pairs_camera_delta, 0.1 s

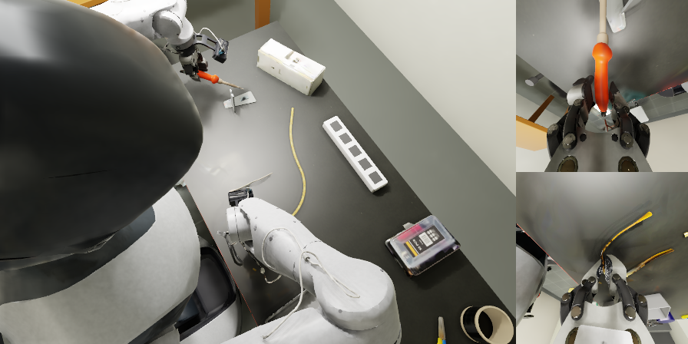R -15 190 949, 0 32 95, 98 -17 6, 4. L -197 -319 1068, 13 37 92, -9 93 -36, 24. Camera 970, 0 -39 -92

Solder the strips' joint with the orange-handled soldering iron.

R: position x=+0 y=+5 z=+12 rotation rx=-0.7 ry=-0.1 rz=-0.2 grip=+16 | L: position x=+5 y=+7 z=+27 rotation rx=+0.0 ry=-1.4 rz=+1.7 grip=-24
